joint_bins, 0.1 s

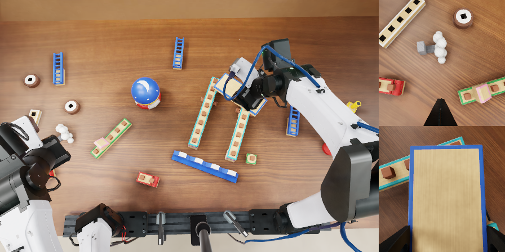R joints 9 100 70 -39 -17 -38, 380 -138 112, 29 34 -89, 77 -64 1, 63. L joints 32 49 46 -53 0 1, 195 377 189, 48 30 -82, 53 -85 0, 0. Camera 61 29 780, 30 -1 -95, -2 -100 0

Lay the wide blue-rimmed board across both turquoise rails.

132 123 123 128 127 125 60 128 128 128 128 128 128 0
